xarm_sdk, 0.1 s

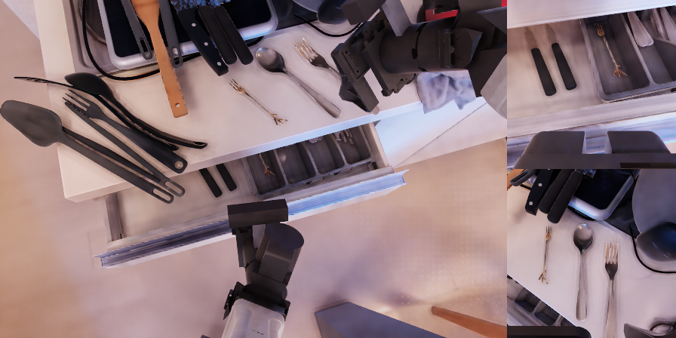R 515 -192 276, 50 35 -79, 56 -83 -1, 73. L 345 21 60, 69 -7 -72, -13 -99 -3, 0. Camera 287 39 792, 25 -6 -97, -25 -97 0
right.set_servo_cartesian([514.6, -191.8, 275.6, -179.4, -37.6, 33.7])
right.set_gripper_position(836)
left.set_servo_cartesian([344.8, 21.0, 60.3, -177.2, -43.8, -9.6])
left.set_gripper_position(0)

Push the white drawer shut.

right.set_servo_cartesian([512.8, -192.3, 272.1, -178.8, -36.9, 33.3])
right.set_gripper_position(850)
left.set_servo_cartesian([397.0, 16.4, 73.8, -178.3, -52.1, -6.5])
